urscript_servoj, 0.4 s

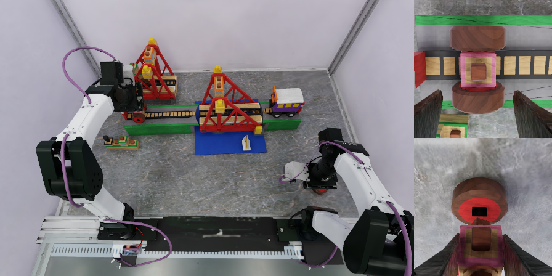R joints -9 64 37 -63 2 -97, 149 -369 62, 0 -2 -100, 100 -2 0, 31. L joints 1 96 78 -33 0 -1, 424 311 149, 62 1 -79, 2 -100 1, 55. Camera -110 4 850, 49 3 -87, 1 -100 -3
servoj([-0.1570, 1.1208, 0.6522, -1.0962, 0.0286, -1.6960]) # right
rq_move(163) # right
servoj([0.0186, 1.6730, 1.3618, -0.5846, 0.0058, -0.0148]) # left
rq_move(94) # left

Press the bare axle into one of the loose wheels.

servoj([-0.1594, 1.1178, 0.6400, -1.0922, 0.0283, -1.7034]) # right
rq_move(204) # right
rq_move(92) # left
